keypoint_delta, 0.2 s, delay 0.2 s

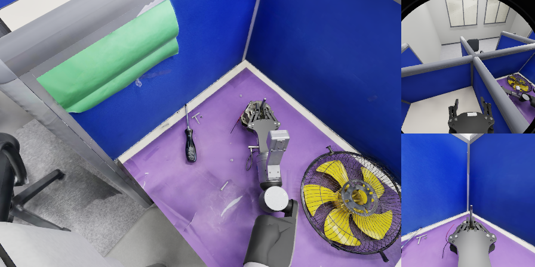R 178 656 369, -5 -6 100, 100 0 5, 9. L -190 218 537, 71 58 41, 48 3 -87, 70. Camera 748, 1 92 40, 100 -1 0

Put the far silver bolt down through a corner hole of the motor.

R493493466492508500518509500
